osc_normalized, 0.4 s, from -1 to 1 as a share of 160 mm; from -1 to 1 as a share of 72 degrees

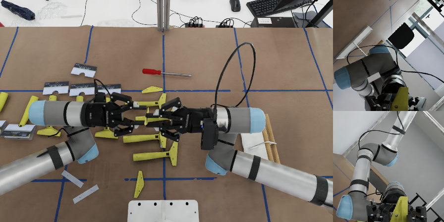R 356 41 278, 1 100 0, 71 -1 70, 28. L 379 63 258, -1 -100 -2, 71 -2 70, 48. Camera 188 6 779, 36 -2 -93, -2 -100 2

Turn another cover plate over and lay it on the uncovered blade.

[0.000, 0.000, 0.000, 0.000, 0.000, 0.000, 0.99, 0.003, 0.006, 0.009, -0.002, -0.002, 0.000, 0.23]
